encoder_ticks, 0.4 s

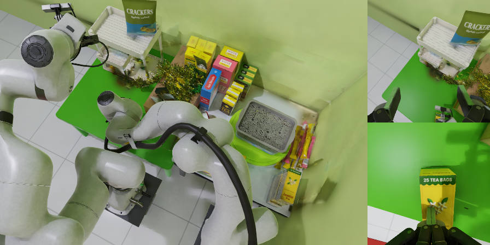R joints 42 45 35 -96 -32 131 69, 218 390 46, 0 0 -100, 39 -92 0, 0. L joints 10 -62 19 -144 29 127 -16, 317 509 543, 58 40 -71, 57 -82 1, 91. Camera -68 -78 1239, 35 17 -92, 43 -90 0
2522,2557,2442,957,1686,3535,2832,0,2162,1346,2261,411,2378,3497,1867,91

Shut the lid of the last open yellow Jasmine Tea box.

2518,2544,2445,946,1692,3530,2831,40,2162,1346,2261,411,2378,3497,1867,91
